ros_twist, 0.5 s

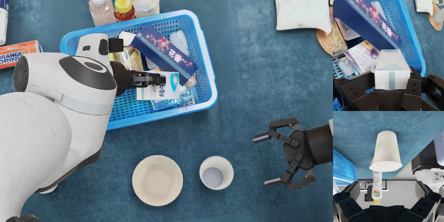R 303 -195 148, -10 86 -49, -99 -11 1, 85. L 508 29 146, 20 -67 -72, -27 -74 61, 42. Camera 161 22 1031, 29 -2 -96, -8 -100 0

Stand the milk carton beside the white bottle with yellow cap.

right_twist: {linear: {x: 0.000, y: 0.000, z: 0.000}, angular: {x: 0.00, y: 0.00, z: 0.00}}
right_gripper: {position: 0.085}
left_twist: {linear: {x: 0.002, y: -0.043, z: 0.086}, angular: {x: 0.72, y: 0.06, z: 0.00}}
left_gripper: {position: 0.025}
